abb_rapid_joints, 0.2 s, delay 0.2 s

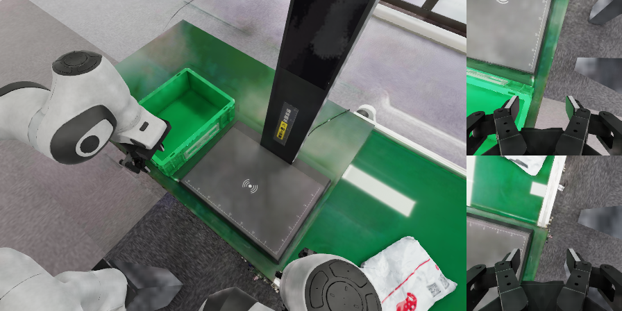R joints 7 -36 10 -153 2 121 45, 354 -154 294, 8 -5 -100, -97 -25 -6, 60. L joints 7 -31 3 -150 -1 120 41, 375 311 295, 4 -3 -100, -97 -23 -3, 60. Camera 278 -47 878, 36 29 -89, 62 -78 0
T_ROB_R: MoveAbsJ [7.4,-35.6,9.8,-152.9,1.9,121.3,45.0], vmax, fine, tool0;
T_ROB_R: g_MoveTo 59.8;
T_ROB_L: MoveAbsJ [7.1,-31.4,3.0,-149.5,-0.5,120.1,41.4], vmax, fine, tool0;
T_ROB_L: g_MoveTo 60.0;

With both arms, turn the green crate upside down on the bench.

T_ROB_R: MoveAbsJ [10.7,-26.2,15.3,-148.1,1.8,126.3,46.1], vmax, fine, tool0;
T_ROB_R: g_MoveTo 60.0;
T_ROB_L: MoveAbsJ [10.1,-21.8,4.9,-144.0,-0.3,124.1,37.2], vmax, fine, tool0;
